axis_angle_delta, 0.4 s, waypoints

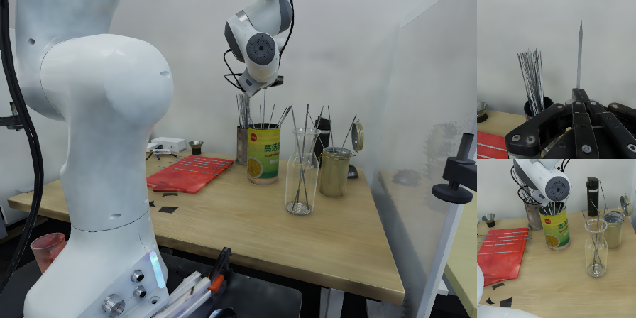R 683 13 362, 91 32 -25, 33 -94 -1, 3. Camera -218 -335 386, 85 43 -31, 45 -89 0

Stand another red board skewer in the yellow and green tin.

position: -1.6 -0.8 -5.7; rotation: -0.20 -0.97 -0.16 0.5; gripper: 0.0
